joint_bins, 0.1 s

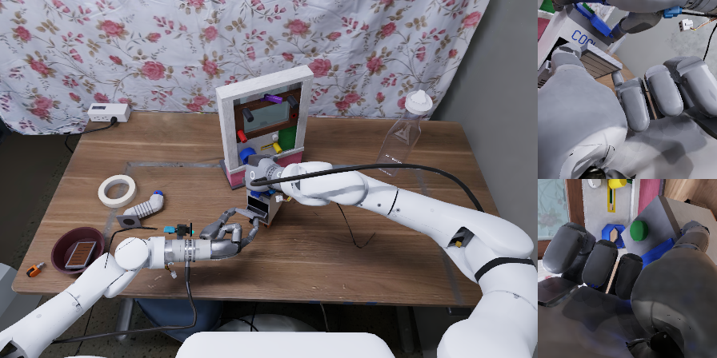R joints 6 -44 -74 -115 -68 18 42, 562 8 179, 58 -30 -76, -48 -88 -1, 70, tips -49 -129 235, -47 -216 236, -13 -144 135, 8 -147 132, 29 -154 129. L joints 56 62 32 -106 155 29 42, 454 74 172, 87 -45 19, -46 -89 -2, 52, tips -65 136 226, -65 199 227, -25 147 126, -5 153 128, 13 161 121. Camera -9 17 968, 59 -1 -81, 1 -100 2

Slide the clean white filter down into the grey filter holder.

128 128 128 128 128 128 128 73 128 128 128 128 128 128 128 128 128 128 128 128 128 128 128 128 128 128 128 128 128 128 19 128 128 128 128 128 128 128 128 128 128 128 128 128 128 128
